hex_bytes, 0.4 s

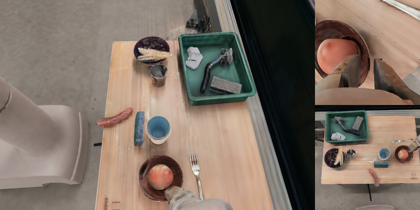R 46 704 30, -20 93 32, 49 38 -78, 23. Camera 754, 0 89 45, 100 0 0

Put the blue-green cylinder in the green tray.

80776F5E57F5828850D8E
